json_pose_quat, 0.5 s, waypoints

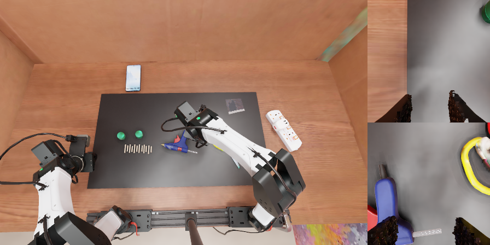R 316 -45 94, 19 -8 -98, -39 -92 0, 48. L 238 388 88, 40 -1 -91, -1 -100 0, 30. Camera 80 33 853, 36 -2 -93, -3 -100 1
{"right": {"position": [0.316, -0.045, 0.094], "rotation": [0.020, 0.975, -0.199, 0.100], "gripper": 0.048}, "left": {"position": [0.238, 0.388, 0.088], "rotation": [0.003, 0.978, -0.004, 0.206], "gripper": 0.030}}

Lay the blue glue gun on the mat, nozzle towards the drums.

{"right": {"position": [0.288, -0.083, 0.117], "rotation": [0.026, 0.977, -0.189, 0.092]}, "left": {"position": [0.238, 0.387, 0.088], "rotation": [0.003, 0.978, -0.006, 0.207]}}
